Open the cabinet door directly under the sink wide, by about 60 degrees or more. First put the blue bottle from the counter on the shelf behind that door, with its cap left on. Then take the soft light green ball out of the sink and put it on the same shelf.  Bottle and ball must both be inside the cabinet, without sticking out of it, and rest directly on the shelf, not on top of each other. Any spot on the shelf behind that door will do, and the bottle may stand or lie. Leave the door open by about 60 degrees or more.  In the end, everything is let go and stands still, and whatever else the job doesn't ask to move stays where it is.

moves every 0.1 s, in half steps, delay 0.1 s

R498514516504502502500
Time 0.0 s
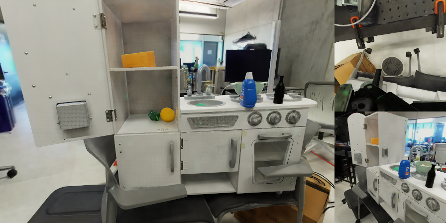C514 R570505300514599508403516481088e615401196

R498528534508502504500
R495556566516506506500
R497582594522510508500
R499606616526512508500
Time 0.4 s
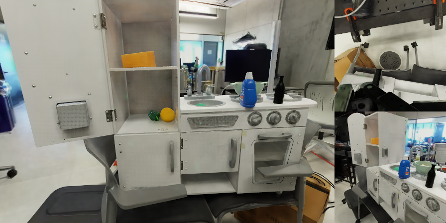C514 R568510308510598516402513484088e612399202

R497620628528514508500
R490628634528514510500
R484632636528514512500
R477616620524514512500
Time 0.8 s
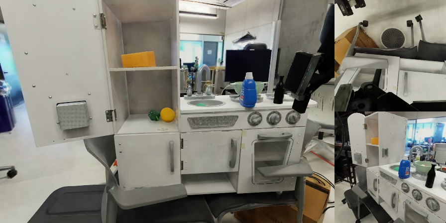C514 R570526327509594532401513491088e606397223

R473594606520512514500e520530700
R469586608520512514500e528542692
R473574598518512514500e526546662
R475584612522512514500e518562666
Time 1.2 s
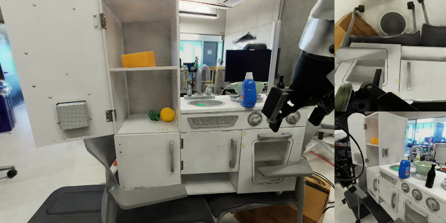C514 R568538339508591541401510497088e606400247

R481570592518510512500
R481586606522512510500
R479594618526514508500
R477602632530516508500
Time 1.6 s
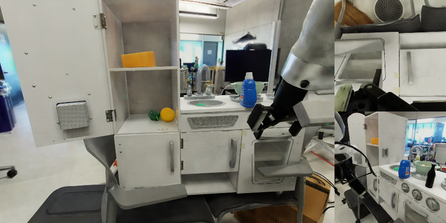C514 R567548352506586551400506503088e608408266

R475598624526514508500
R477592610524512508500
R481572586518508506500
R485552564514506506500
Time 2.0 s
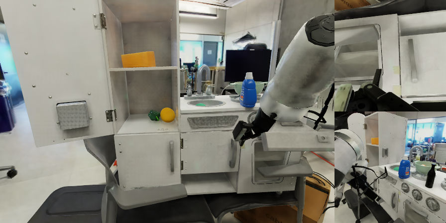C514 R565561367508579561400503509088e608419280

R488528542510504504500
R492512526506502502500
R494502514
R496498508
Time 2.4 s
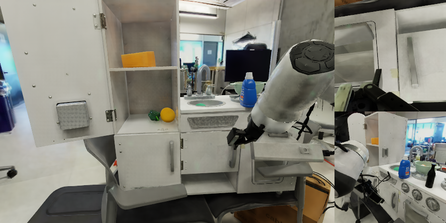C514 R564565372508578563401501511088e607424285

R498498506
R498500504
hold
hold
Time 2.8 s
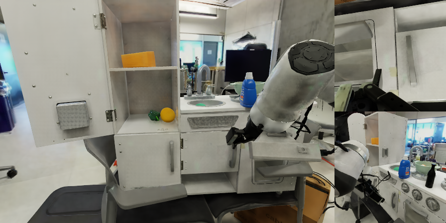C514 R563565372507577563401501511088e607424286

hold
hold
hold
hold
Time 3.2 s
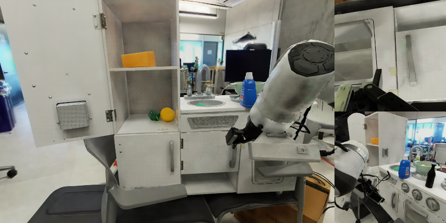C514 R563565373508577564401501511088e607425286

hold
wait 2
R498512518500496502460
R498526536500490502460
R495554568500482502460
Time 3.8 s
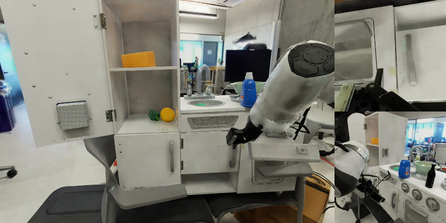C514 R563565375507576565400501509074e607427287

R491578590498476502470
R491592594496480502480
R491598590494484502490
R489584568494488502500
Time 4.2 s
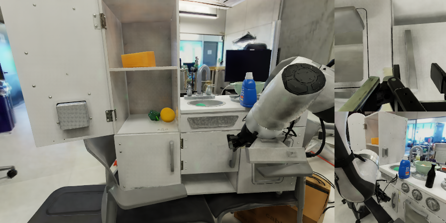C514 R563575387502575566400501502044e607437294

R489566552494490502500
R490540532494492502500
R492518520496492502500
R496504510496494502500
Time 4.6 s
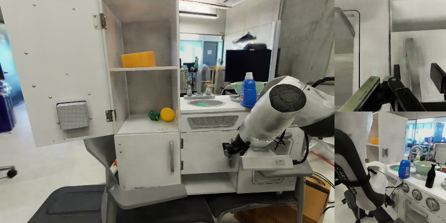C514 R562583393500576565400501500044e607447299

R498498504496494502500
R498498500496494500500
R500498498496494500500
hold
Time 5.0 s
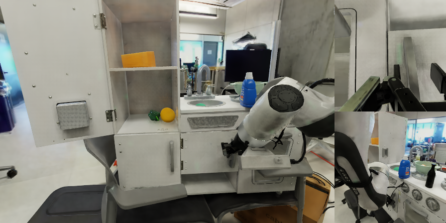C514 R562583393499576565400501498044e608448300

hold
hold
hold
R496500498
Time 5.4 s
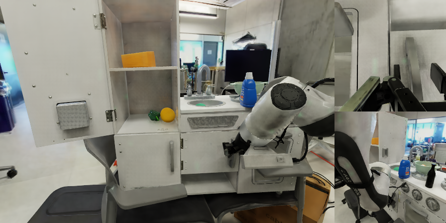C514 R563583393498577564400501497044e609448300

R496500498
hold
hold
hold
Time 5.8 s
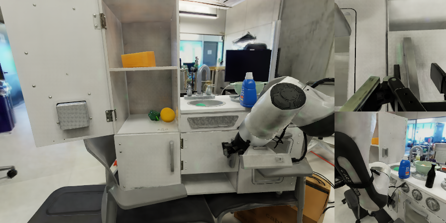C514 R562583393498577564400500497044e609448300

hold
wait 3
R500500500500500500460
R500500500500500500460
R500500500500500500460
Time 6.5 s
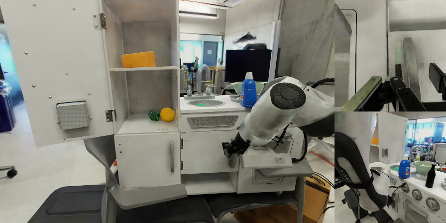C514 R562583393498577564400500497031e609448300

R500500500500500500470
R500500500500500500479
R496500500500500500488
R496500500500500500488
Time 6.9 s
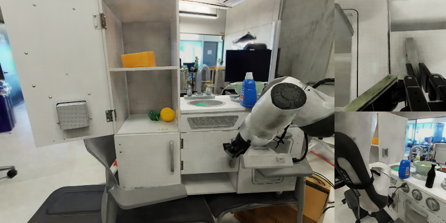C514 R563583393498577564400500497013e609448300

R496500500500500500488
R496500500
R496500500
R496500500
R496500500
R494500488500506500490
R492500476500514500490
R489500450502528500490
R485500428502538500490
R475500406502550500490
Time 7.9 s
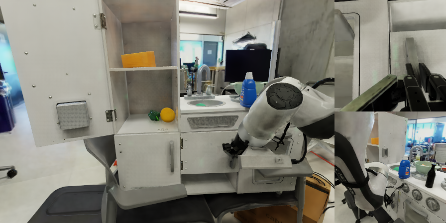C514 R562583390505577564400501506013e607446299

R467500392502556502490
R455500385502560502490
R447500387502560504490
R439500393502558504490
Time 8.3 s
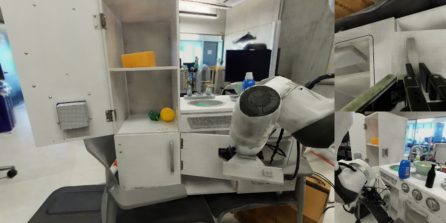C514 R558583376525577559407503536013e599442296

R433500401504556504490
R429500413504556504490
R427498423506556504490
R429498439506558504490
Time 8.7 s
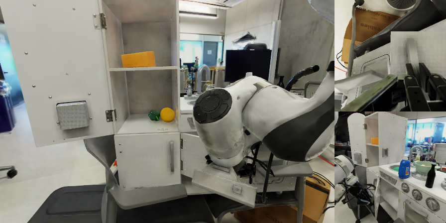C514 R547583360540577549421503561013e589442294

R431498449506560502490
R427498455506560500490
R422498457506562500490
R416498463506564500490
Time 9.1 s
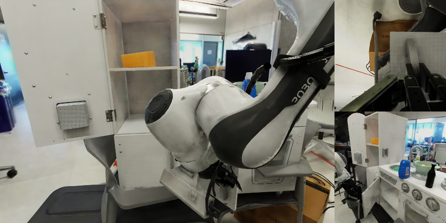C514 R535583351552578536441502581013e579448293

R412498467506564498490
R410498475506564498490e410590475
R410498481504564498490e406602467
R418498487504560496490
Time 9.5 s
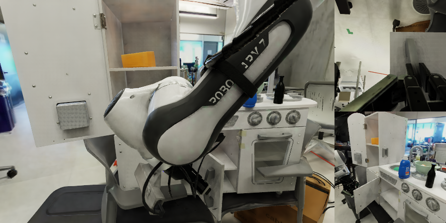C514 R521583347560578519466502594013e568459290

R428500493506554496490
R448500497506542494490
R462500500504534494490
R480500500504524496490
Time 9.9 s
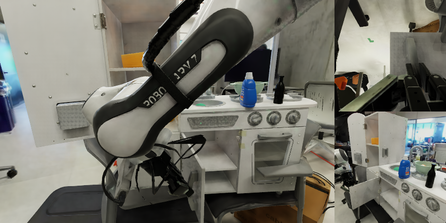C514 R511583346563578508485502599013e559471286

R492498500504516496490e476536480
R502500500504512496490
R506498500504508496490
R508498498504508496490
